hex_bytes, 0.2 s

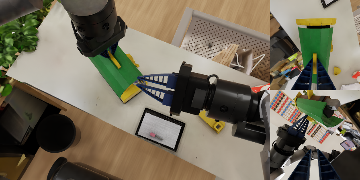R 17 452 155, -94 15 30, -14 64 -75, 14. L -69 505 254, 3 100 2, 79 -3 61, 8. Camera 758, 0 96 29, 100 0 0

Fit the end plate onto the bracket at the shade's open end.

800800800800800800D9081B809802800800800FFF
